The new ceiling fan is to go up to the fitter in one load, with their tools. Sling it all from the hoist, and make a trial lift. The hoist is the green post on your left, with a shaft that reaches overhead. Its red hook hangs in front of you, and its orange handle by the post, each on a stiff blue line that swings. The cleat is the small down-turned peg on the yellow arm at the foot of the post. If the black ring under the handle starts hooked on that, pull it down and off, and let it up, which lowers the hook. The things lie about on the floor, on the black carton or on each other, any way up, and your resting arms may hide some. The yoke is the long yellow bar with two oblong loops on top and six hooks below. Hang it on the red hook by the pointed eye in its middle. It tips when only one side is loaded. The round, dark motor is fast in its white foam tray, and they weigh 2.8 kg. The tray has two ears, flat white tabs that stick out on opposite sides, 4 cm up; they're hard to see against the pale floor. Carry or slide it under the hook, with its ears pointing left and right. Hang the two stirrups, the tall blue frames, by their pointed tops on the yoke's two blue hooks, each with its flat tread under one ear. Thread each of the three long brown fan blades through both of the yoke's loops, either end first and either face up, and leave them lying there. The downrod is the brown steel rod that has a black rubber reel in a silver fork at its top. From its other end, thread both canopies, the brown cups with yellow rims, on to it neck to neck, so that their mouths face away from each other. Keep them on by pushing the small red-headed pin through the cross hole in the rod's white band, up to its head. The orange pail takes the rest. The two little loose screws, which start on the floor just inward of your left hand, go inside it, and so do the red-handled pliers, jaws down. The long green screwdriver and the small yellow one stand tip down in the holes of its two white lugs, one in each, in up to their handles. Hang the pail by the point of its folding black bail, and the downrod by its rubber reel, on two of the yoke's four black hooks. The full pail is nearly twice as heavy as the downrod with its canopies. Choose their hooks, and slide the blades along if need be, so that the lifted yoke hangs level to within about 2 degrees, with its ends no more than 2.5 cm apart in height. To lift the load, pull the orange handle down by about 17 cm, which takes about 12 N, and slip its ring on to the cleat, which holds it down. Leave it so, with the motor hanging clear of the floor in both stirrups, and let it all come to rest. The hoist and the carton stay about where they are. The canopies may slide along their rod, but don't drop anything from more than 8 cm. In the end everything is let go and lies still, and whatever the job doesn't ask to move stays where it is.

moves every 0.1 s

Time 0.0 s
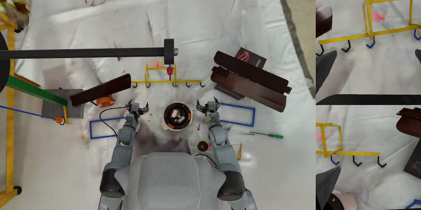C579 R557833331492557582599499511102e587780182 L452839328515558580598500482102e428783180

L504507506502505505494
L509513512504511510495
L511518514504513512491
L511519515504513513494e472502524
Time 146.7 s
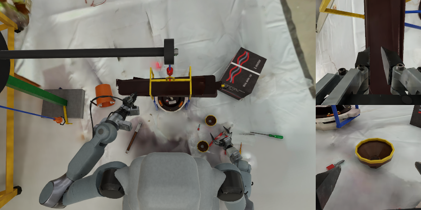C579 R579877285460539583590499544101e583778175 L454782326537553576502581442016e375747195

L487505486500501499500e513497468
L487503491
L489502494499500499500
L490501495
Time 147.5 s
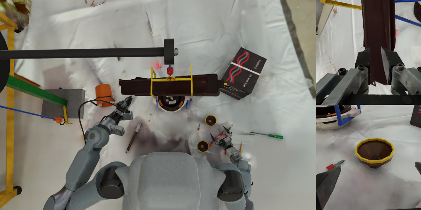C579 R579877285460539583590499544101e583778175 L447782321540553575503581442016e381745181

L491501497
L494501497500501500500
L497501499
L498502500
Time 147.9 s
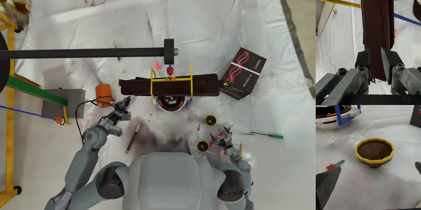C579 R579877285460539583590499544101e583778175 L445782320540552575502581442016e382745179

hold
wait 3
L501513491499506503500
L502526483499512507500
L499522488499508506500
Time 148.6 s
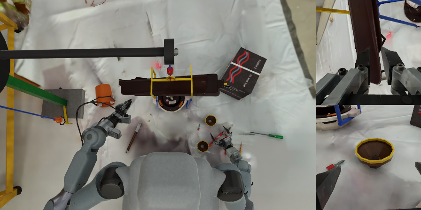C579 R579877285460539583590499544101e583778175 L446788317545555571492581442016e381742178

L499523488498509505500
L503528483498514507500
L498523487498509506500
L500523487499509506505
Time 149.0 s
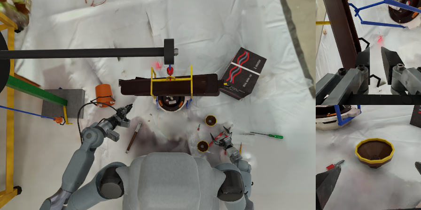C579 R579877285460539583590499544101e583778175 L446796312550560563477579444016e379738179

L502528483499513507505
L500523486498509505500
L500522487498509505500
L503528483499513507500
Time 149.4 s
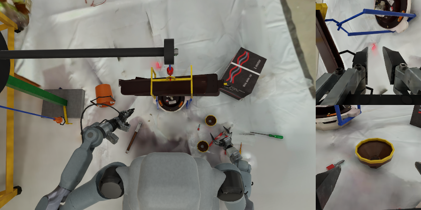C579 R579877285460539583590499544101e583778175 L447805306554564554461576448020e376735182

L500522487498509506500
L500523486498509505500
L502528483499513507500
L500522487498509505500
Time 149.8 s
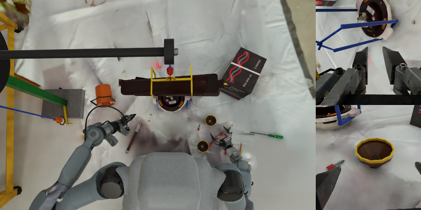C579 R579877285460539583590499544101e583778175 L448814301556570545448572454020e373733186

L501520488499510506506
L502527485499514508506
L501520488499509505500
L499520489499509506500
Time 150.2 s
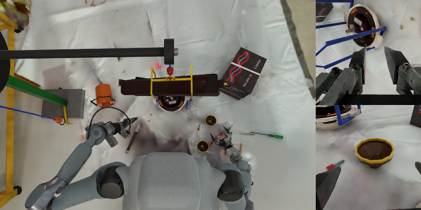C579 R579877285460539583590499544101e583778175 L448824295555575535434566463026e369730194

L500527485499513508500e485485533
L500532484498515509500e483483543
L498533484498515510500
L497531487499515511506
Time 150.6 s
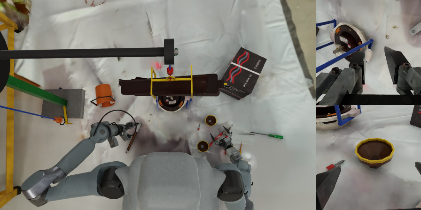C579 R579877285460539583590499544101e583778175 L449835290552582525422557475026e365726206

L498530488498515511506
L498529491498514510506
L498528494499514510500e505525513
L496528495500514511500e504521517
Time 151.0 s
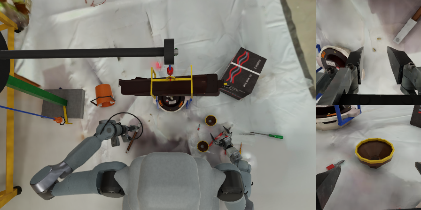C579 R579877285460539583590499544101e583778175 L447849284540591511409541495033e368738210

L495527495499514511500
L495527496499513511505
L493526500500513512505e507521518
L493526499499513512506e505516525
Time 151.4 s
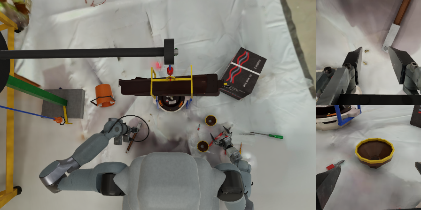C579 R579877285460539583590499544101e583778175 L444860282525597504404525514037e371747216

L492526500499514512500
L497516501499508507500
L496513501500507506500
L494515500500508508500e501501525
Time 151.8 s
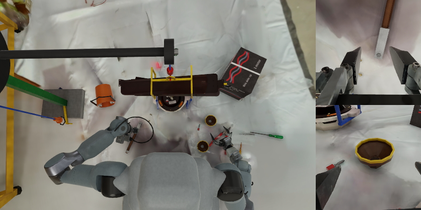C579 R579877285460539583590499544101e583778175 L442867282514599501404513527039e372751224

L496516499499508508500
L498509501500505504500
L497508501500504503505
L496508500500504504505e501499516
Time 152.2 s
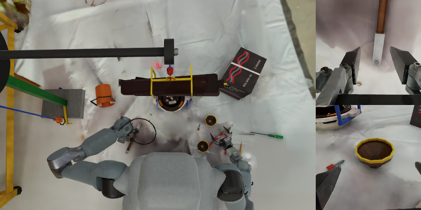C579 R579877285460539583590499544101e583778175 L441872281507600499406507534042e374752231

L497508502500504504500e501499518
L498507501500504504500
L498507501500504504500
L498507500500504503500
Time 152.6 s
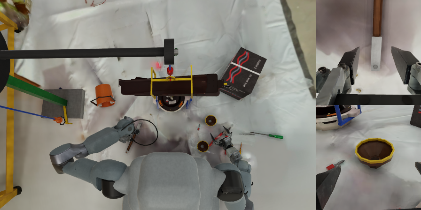C579 R579877285460539583590499544101e583778175 L440875281502600499408502539044e375753236

L497507501500503503500e501496517
L498504501e500495515
L499500503
hold
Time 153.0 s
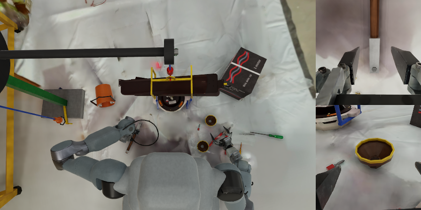C579 R579877285460539583590499544101e583778175 L440876281499600499409500541044e375752239

hold
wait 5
L500512501
L501522502
L499524502
